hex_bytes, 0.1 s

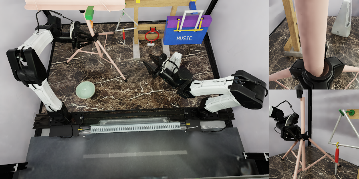R 61 614 418, -75 -20 63, 64 0 76, 44. L -262 661 586, 95 27 15, 15 1 -99, 40. Camera 878, -1 92 38, 100 1 0

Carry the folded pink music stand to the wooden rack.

80080080080080080086E7FF8017ED8108007FC95F
